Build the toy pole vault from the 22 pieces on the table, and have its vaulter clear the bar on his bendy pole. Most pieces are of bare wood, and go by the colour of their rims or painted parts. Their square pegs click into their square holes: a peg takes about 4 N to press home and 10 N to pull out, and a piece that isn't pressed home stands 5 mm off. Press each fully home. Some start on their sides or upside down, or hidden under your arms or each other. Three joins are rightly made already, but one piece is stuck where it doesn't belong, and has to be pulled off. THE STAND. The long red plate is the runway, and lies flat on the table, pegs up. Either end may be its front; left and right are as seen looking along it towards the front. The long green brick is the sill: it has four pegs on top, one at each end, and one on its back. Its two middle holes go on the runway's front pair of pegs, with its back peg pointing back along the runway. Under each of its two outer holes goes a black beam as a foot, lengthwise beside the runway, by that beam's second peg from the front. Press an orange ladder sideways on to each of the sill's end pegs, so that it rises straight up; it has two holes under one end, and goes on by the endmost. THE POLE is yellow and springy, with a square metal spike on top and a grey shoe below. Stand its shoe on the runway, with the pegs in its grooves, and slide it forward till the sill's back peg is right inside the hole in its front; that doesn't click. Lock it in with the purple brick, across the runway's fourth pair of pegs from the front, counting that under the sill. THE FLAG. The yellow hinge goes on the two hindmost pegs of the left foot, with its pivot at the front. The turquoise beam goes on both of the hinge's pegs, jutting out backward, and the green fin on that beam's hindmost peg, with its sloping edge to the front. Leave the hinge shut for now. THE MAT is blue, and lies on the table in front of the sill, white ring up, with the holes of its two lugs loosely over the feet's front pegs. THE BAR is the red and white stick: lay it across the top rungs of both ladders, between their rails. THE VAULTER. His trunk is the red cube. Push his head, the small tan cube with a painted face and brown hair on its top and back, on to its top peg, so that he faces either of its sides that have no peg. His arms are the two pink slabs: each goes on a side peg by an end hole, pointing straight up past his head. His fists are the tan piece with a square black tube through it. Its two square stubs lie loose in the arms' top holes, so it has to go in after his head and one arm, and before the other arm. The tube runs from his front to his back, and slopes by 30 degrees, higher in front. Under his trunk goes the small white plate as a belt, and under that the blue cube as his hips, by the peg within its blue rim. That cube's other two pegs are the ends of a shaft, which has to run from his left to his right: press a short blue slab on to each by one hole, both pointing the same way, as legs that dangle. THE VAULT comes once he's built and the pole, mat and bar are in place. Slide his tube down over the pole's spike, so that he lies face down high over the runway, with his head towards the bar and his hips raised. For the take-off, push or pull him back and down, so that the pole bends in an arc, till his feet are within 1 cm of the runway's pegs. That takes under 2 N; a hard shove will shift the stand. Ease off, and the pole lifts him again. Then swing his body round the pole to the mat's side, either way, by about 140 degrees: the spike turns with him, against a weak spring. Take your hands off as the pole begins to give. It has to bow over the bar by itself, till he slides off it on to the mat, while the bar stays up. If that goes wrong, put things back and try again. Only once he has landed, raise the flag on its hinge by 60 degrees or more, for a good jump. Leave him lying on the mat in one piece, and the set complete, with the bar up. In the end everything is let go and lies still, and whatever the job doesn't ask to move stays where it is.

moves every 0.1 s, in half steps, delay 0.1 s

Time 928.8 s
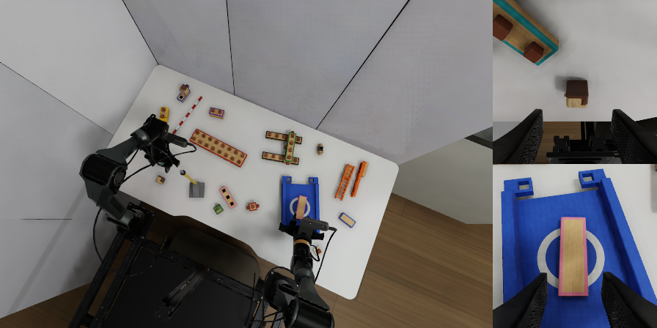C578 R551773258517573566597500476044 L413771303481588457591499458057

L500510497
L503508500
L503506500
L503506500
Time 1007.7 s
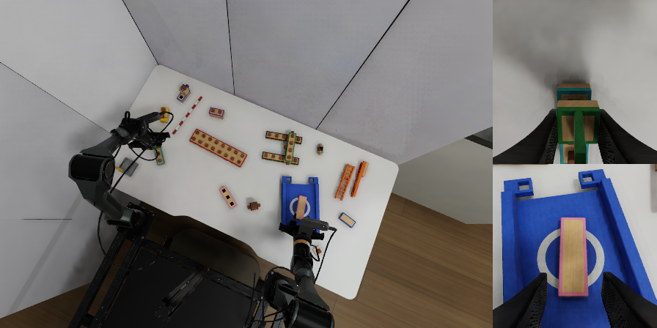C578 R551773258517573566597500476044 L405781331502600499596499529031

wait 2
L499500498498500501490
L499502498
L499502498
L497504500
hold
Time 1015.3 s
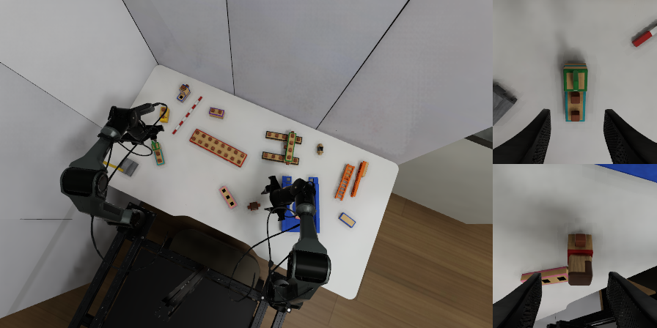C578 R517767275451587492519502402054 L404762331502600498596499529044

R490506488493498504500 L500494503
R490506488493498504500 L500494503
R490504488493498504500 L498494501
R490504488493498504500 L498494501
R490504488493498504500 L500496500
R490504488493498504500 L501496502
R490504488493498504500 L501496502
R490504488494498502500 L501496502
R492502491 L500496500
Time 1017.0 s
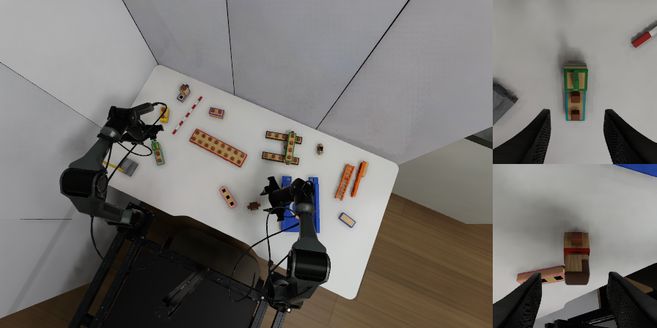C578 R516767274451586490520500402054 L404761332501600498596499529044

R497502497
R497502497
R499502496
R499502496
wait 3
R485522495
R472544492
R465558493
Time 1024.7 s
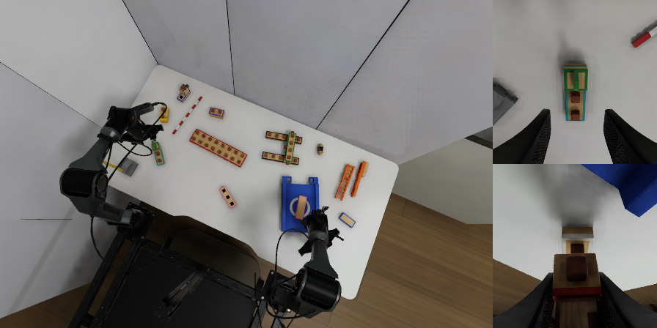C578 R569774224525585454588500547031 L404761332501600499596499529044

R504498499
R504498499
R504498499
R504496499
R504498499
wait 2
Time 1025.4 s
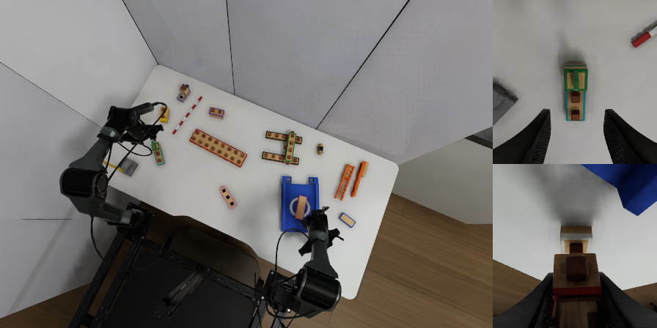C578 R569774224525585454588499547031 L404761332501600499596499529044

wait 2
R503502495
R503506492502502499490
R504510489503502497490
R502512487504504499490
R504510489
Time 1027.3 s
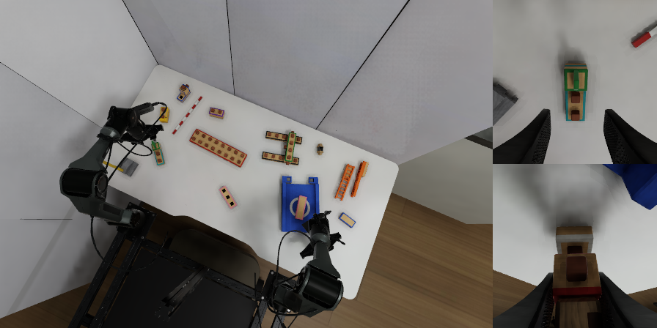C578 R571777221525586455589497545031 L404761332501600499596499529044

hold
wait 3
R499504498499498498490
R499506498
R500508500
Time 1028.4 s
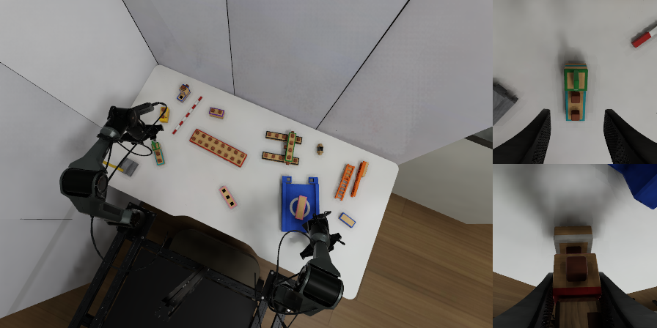C578 R571778221527585455589496545031 L404761332501600499596499529044

R497512500
R497512500
R497512500
R497512500
R497512500
R497512500
R499498498
R500486497
R493480504
R485476507500500503490
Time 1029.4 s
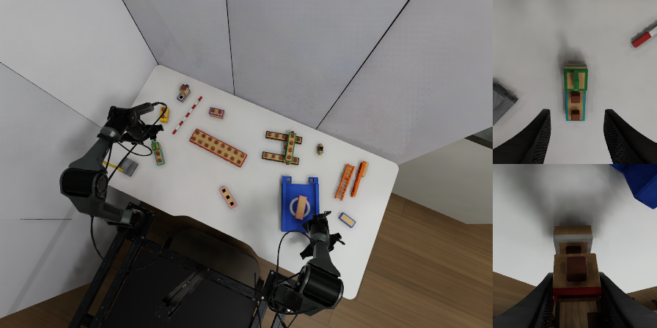C578 R571778221527585455589496545031 L404761332501600499596499529044

R482472510
R484470512
R491476511
R494482508
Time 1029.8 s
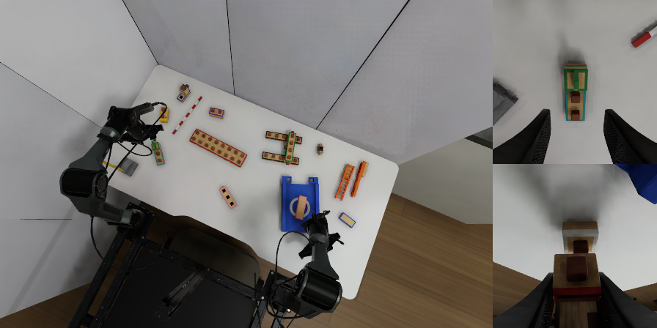C578 R569775221525585454590497544031 L404761332501600499596499529044

R498486507
R498488507
R498488507
R498488507
R498488507
R498488507
R498488507
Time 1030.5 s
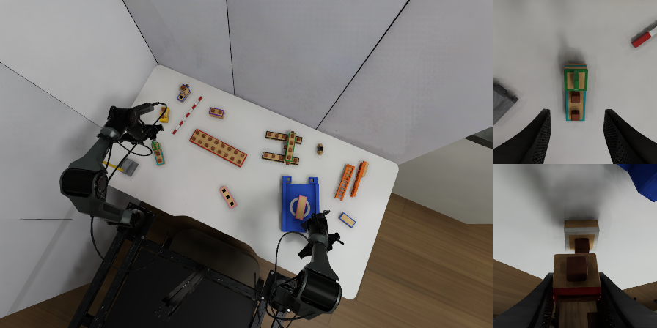C578 R569774221525585454590497544031 L404761332501600499596499529044

R498492507
R498496504
hold
hold
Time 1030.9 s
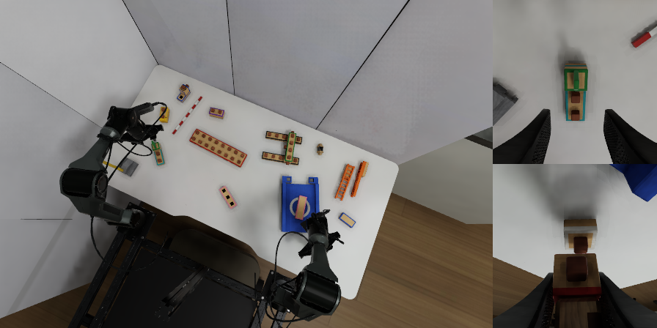C578 R569773222525585454589497545031 L404761332501600499596499529044

hold
R503502500
R504506499
R506510498
R507514499
R509516498
R509520498
R507518496
R505514496
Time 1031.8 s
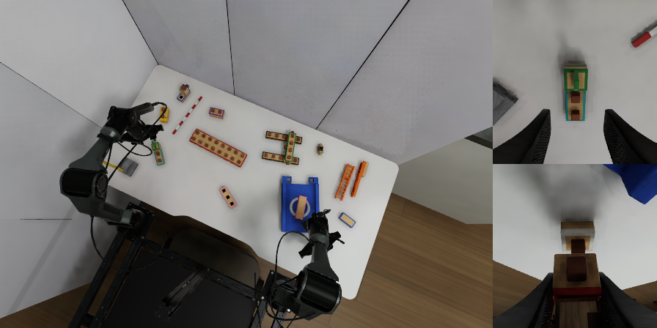C578 R569774222526586455589497545031 L404761332501600499596499529044

R505512496
R502510496
R502510496
R502510496
R502510496
R502510496
R502508496
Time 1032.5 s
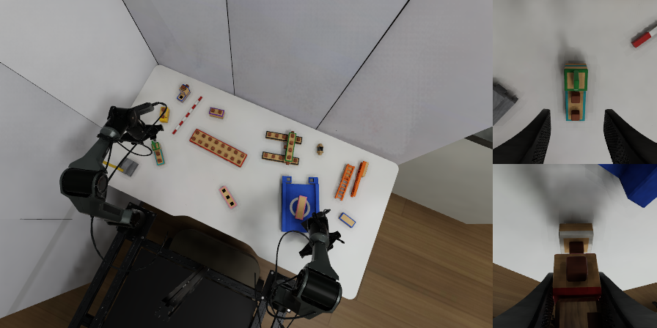C578 R570775222526586455589497545031 L404761332501600499596499529044

R502506496
R500504497
hold
hold
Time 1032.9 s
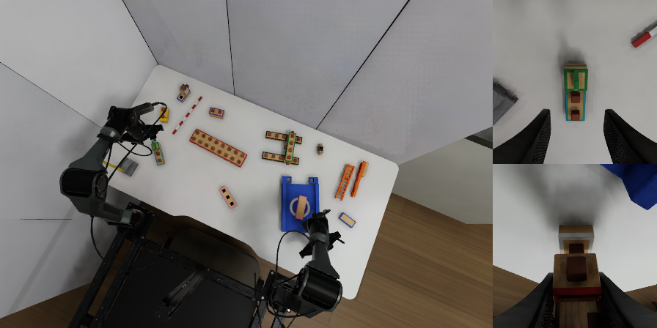C578 R570776222526585455589497545031 L404761332501600499596499529044

hold
R500504497
R502506496497500500490
R505508496
R505508496
R504506499
hold
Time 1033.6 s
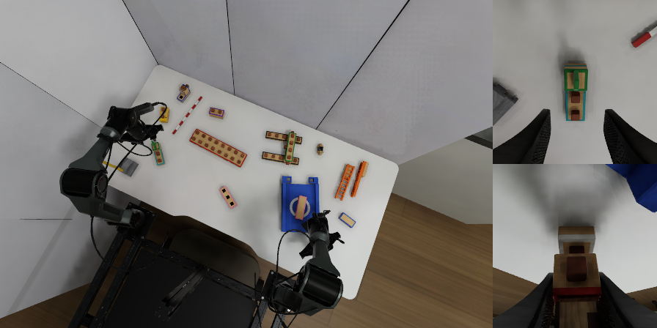C578 R571777221526585454589498545031 L404761332501600499596499529044

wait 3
R502502499
hold
R502506499
R502508499
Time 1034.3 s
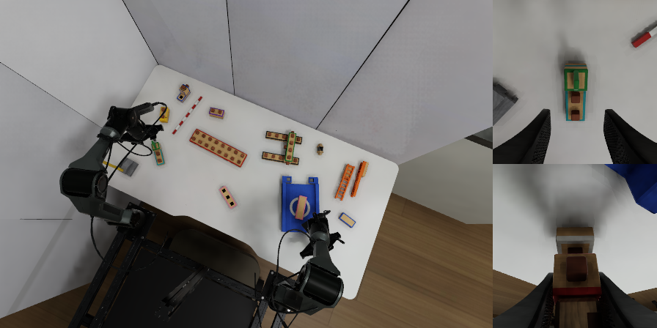C578 R571778221526585454589498545031 L404761332501600499596499529044

R500510500
R500510500
R500506500
hold
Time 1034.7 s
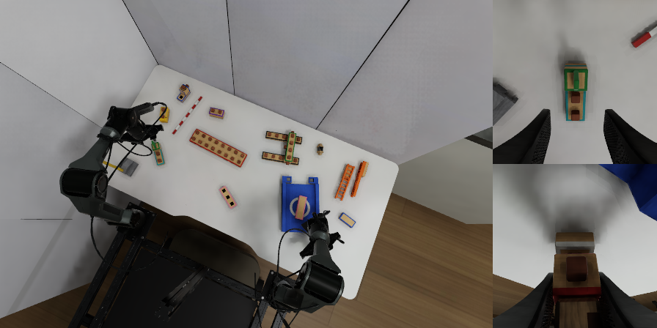C578 R571779221526585454589498545031 L404761332501600499596499529044

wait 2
R498508501503500500490
R497512503
R495516504504500502490
R494520505
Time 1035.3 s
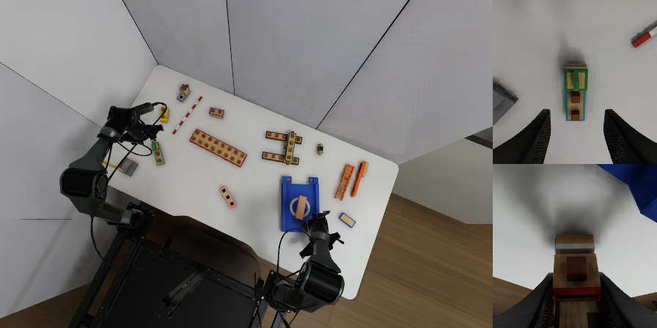C578 R571780221526585454589497545031 L404761332501600499596499529044

R494516505
R495512504
R495512504
R495512504
R495512504
R497508503
R497504500498500501490
R499502498
R500500497
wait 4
R502484499
R500468497
R495450504503500500490
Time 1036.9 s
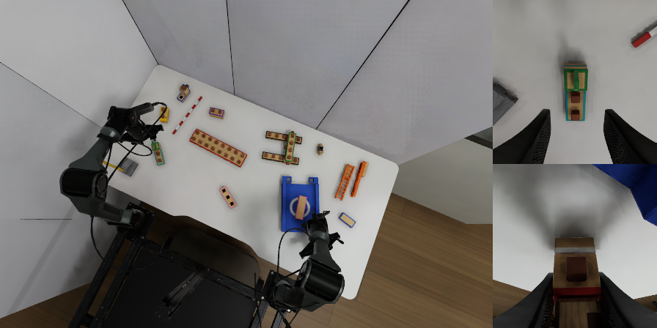C578 R571780221526585454589497545031 L404761332501600499596499529044

R489434509504500499490
R467436542523496502490
R446442573538490504490
R424458599552486508490
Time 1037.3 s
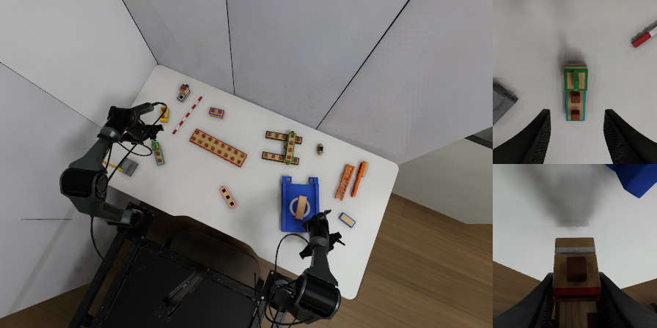C578 R569772224527588460589494546031 L404761332501600499596499529044

R415470613559486510490
R409480621563486515490
R403486620563486517490
R398486614559488520490
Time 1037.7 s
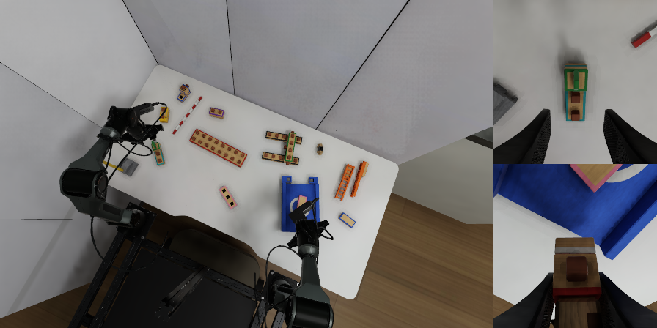C578 R556769240524597490585484551031 L404761332501600499596499529044

R395486611559490523490
R391482607559492526490
R387480602558492527490
R382474599557494530490
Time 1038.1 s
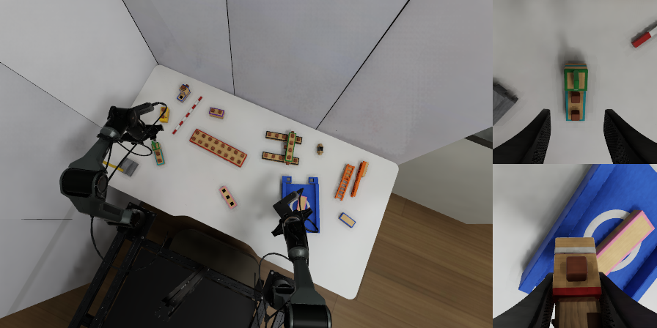C578 R539770257512597521583479551031 L404761332501600499596499529044

R379472596554494532490
R379472586551494535490
R377474577548494538490
R377476566545496540490
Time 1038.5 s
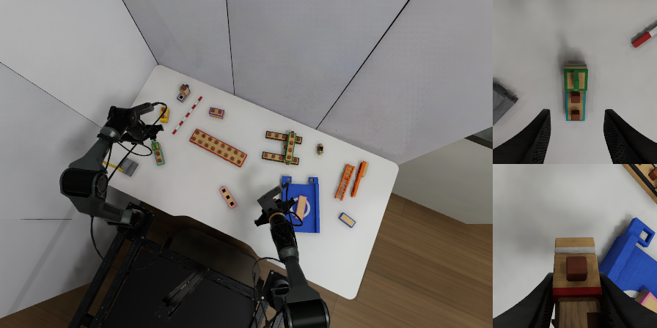C578 R521768271495588547585478549031 L404761332501600499596499529044

R376474562544496542490
R370476554542496546490
R365476548542494549490
R367488535537494550490
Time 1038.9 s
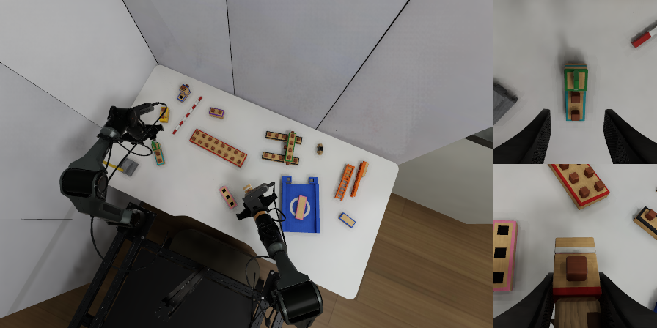C578 R500767279475573564587487548031 L404761332501600499596499529044

R375498526533494548490
R407508517524498534490
R435512514517500523490
R459512511510502512490
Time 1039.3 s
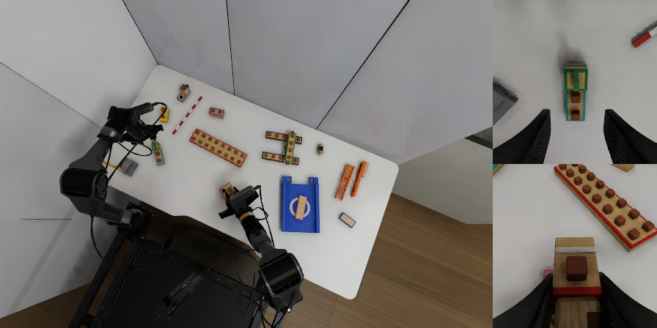C578 R481771282458556571586499551031 L404761332501600499596499529044

R471510512509502508490
R473506515510502505490
R473502518510502505490
R479492518510502505490
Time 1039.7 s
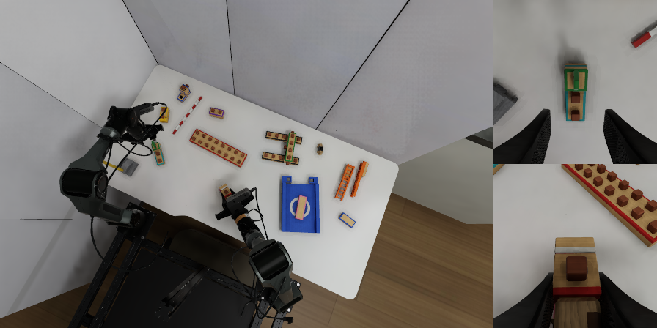C578 R478777281457555572586501550031 L404761332501600499596499529044

R486484517510502505490
R490480516508502503490
R490478516508500503490
R489478515508500503490
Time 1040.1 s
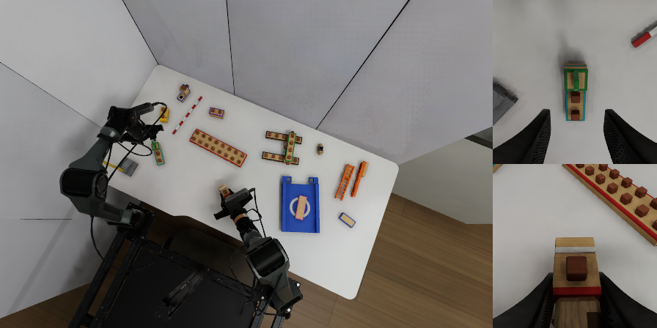C578 R477778281458554572587501550031 L404761332501600499596499529044

R489478515508500503490
R490478516508502503490
R490480516508502503490
R490480513508500503490
R490480513508500503490
R492478515508500503490
R492478515508500503490
R492480515508500503490
R490480513508500503490
R490478513508500503490
R490478513508500503490
R490480513508500503490
R492480515508500503490
R492478515508500503490
R492478515508500503490
R490478513508500503490
R490478513508500503490
R490478513508500503490
R490480513508500503490
R492480515508500503490
R492480512507500502490
R494484511507500502490
R494484511505500503490
R494484511505500503490
R496492511503500500490
R500500513499500498490
R499498520
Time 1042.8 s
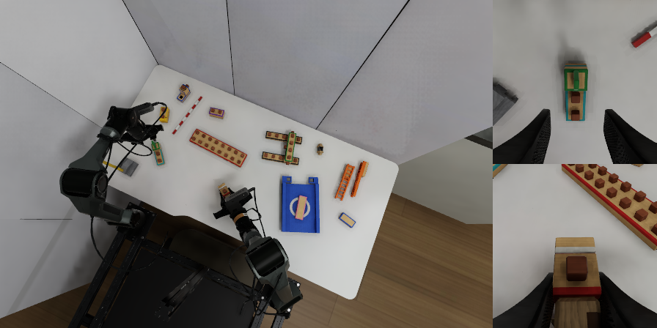C578 R476777282457553573587501550031 L404761332501600499596499529044

R497496524
R495494528
R494492529
R494492529
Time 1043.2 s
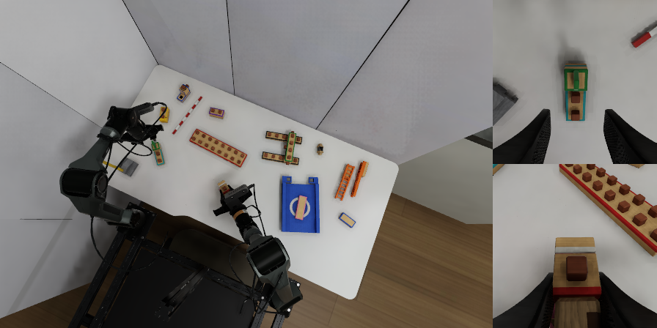C578 R476777285458554572587501550031 L404761332501600499596499529044

R495492528
R495490528
R495490528502498499490
R495490528
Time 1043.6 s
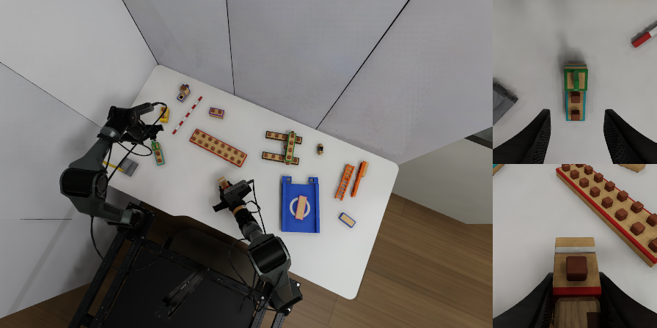C578 R475777289457554572586501550031 L404761332501600499596499529044

R495492525
R497492521
R496492520
R495492522
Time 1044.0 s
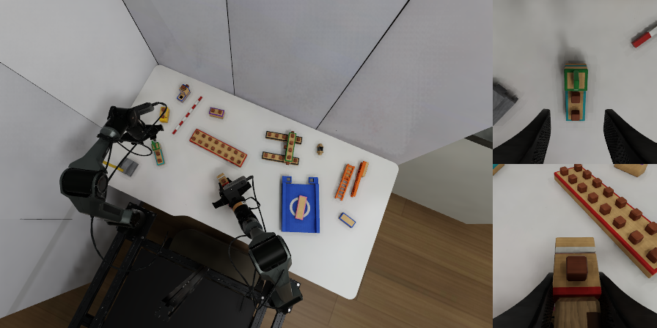C578 R475776292457554572586500551031 L404761332501600499596499529044

R495492522
R497492515
R498494510
R498494507
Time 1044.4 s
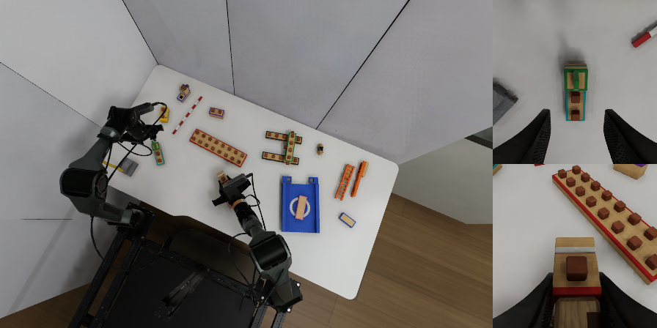C578 R475776294457555572586500551031 L404761332501600499596499529044

R498494507
R498492507
R498492507
R498494507
R498494507
R500494506
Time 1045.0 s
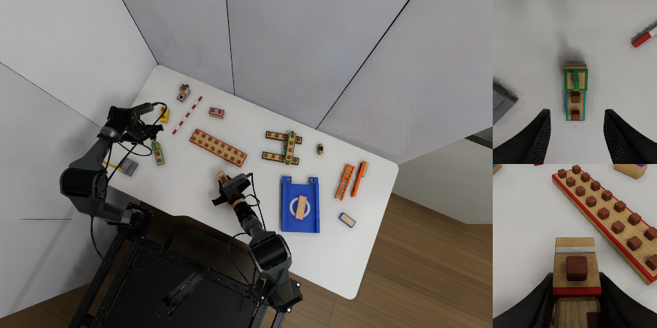C578 R475776295457555572586500551031 L404761332501600499596499529044

R498494504
R498494504
R498494504
R498494504
R498494504
R498494504
R500496503
R500496503
hold
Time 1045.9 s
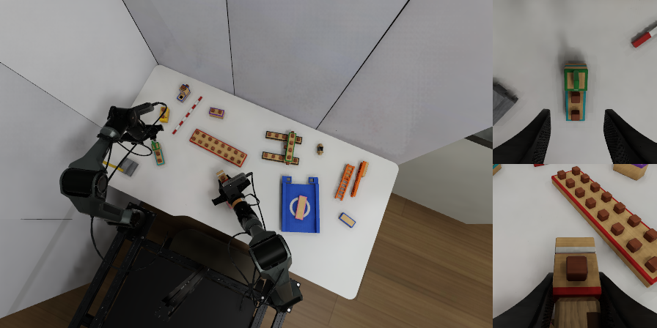C578 R475776295457555572586500551031 L404761332501600499596499529044

hold
R514498488
R526498475
R538496462501498502490
R544490457
R544486457505496503490
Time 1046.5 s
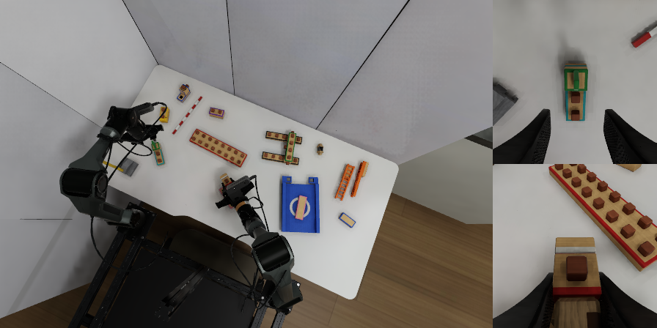C578 R479777291458556571586500551031 L404761332501600499596499529044

R545486454505496503490
R545486454505496503490
R543486452505498503490
R528488468
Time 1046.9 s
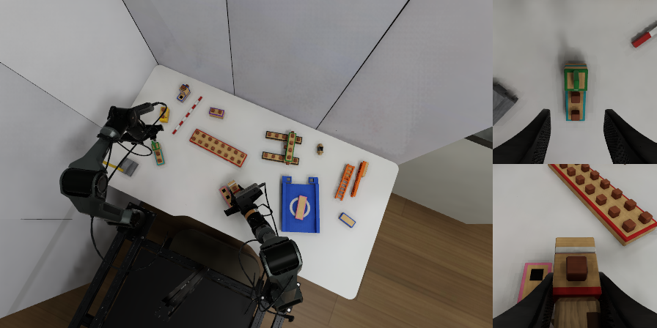C578 R487776284456555571585500552031 L404761332501600499596499529044

R511488482
R500488494
R500490497
R500490497
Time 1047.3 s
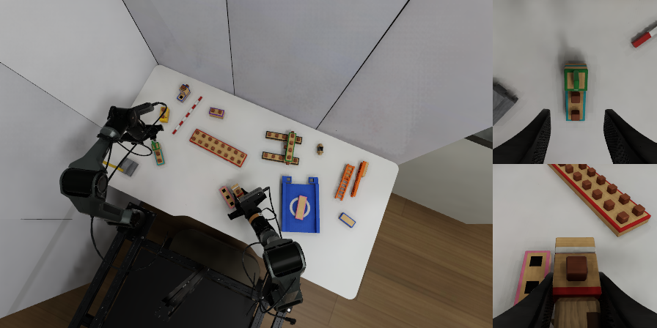C578 R490775281456555571585501552031 L404761332501600499596499529044

R499490496
R499492496
R499492496
R499492496
R499492496
R499492496
R500492497
R500494497
R500494497
R500494497
R500496497
R500496497
R500496497
R500496497
R500496497
R500496497
R500496497
R500496497
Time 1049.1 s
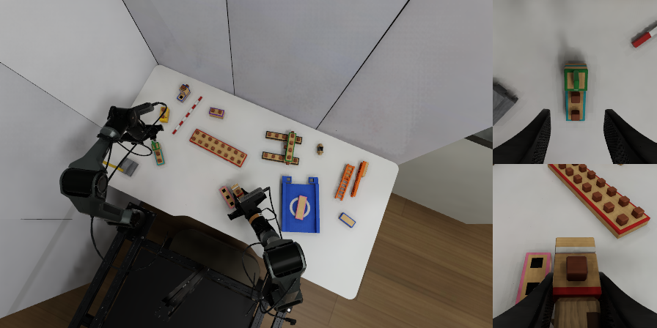C578 R490775281455554572585501552031 L404761332501600499596499529044

R500496497
R500496497
hold
hold
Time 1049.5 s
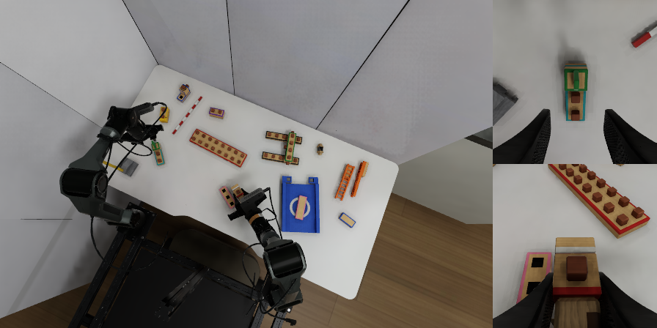C578 R490775281455553572585501552031 L404761332501600499596499529044

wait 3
R487502503
R474504507
R462504509
R456506514
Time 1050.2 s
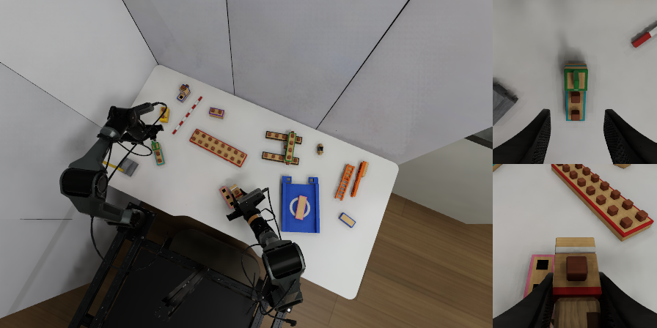C578 R487774281454552572585501553031 L404761332501600499596499529044

R458512512
R462518511496504498490
R474518507495504497490
R478518505495502497490
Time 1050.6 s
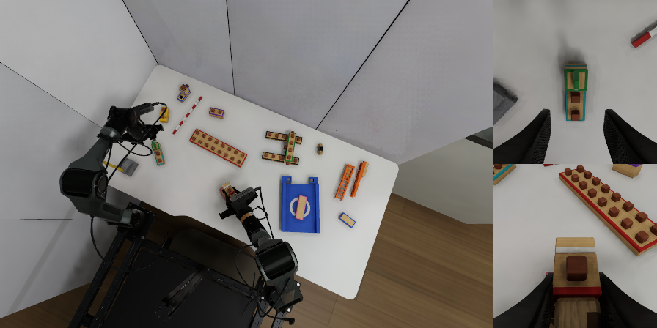C578 R481773282454551573585500553031 L404761332501600499596499529044

R481518506495502497490
R481518506
R484520503
R488524505
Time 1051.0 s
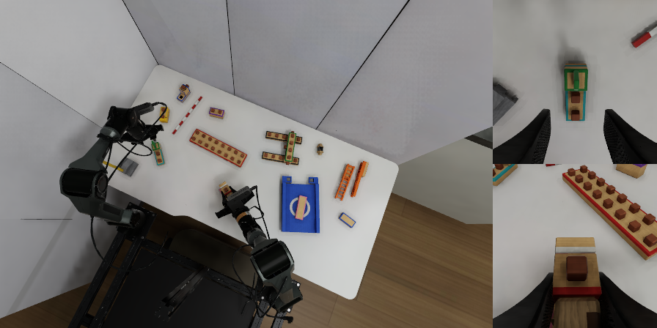C578 R478774283455551573585500552031 L404761332501600499596499529044

R490526503
R488526505
R491520505
R494514505
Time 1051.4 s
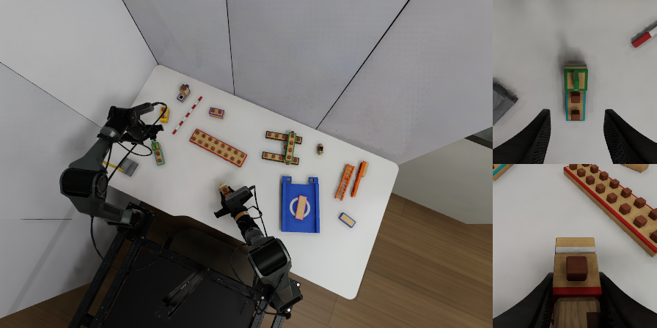C578 R476777283456553572585500552031 L404761332501600499596499529044

R495510504
R495508504
R495506504
R495506504
R495506504
R495506504
R495506504
R495506504
R495506504
R495506504
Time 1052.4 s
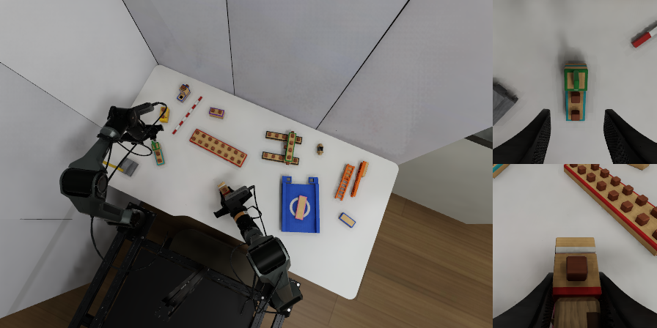C578 R476777283456553572585500552031 L404761332501600499596499529044

R497504503
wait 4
R498502501
R497504500
R497506500
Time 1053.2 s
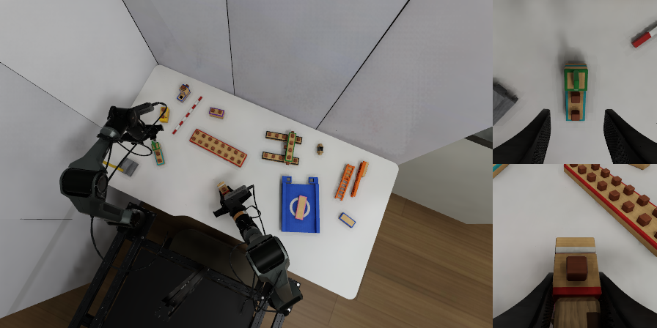C578 R475778284456553572585500552031 L404761332501600499596499529044

R497506500
R498506501
hold
hold
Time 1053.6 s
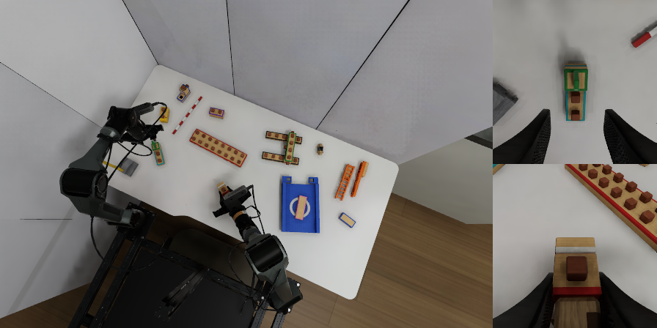C578 R475779284456554572585500552031 L404761332501600499596499529044

hold
R498496501
hold
hold
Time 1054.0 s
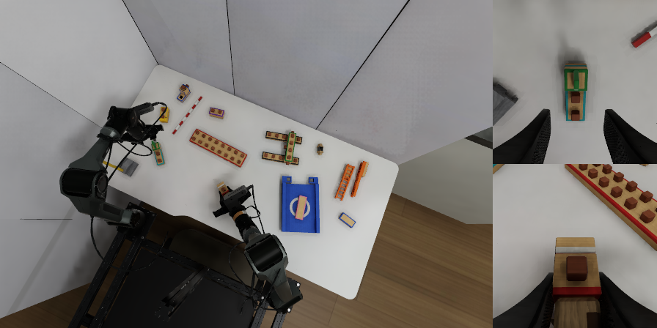C578 R475779284456554572585500552031 L404761332501600499596499529044

hold
hold
R498500501
R497502503
R496504501
R497502500
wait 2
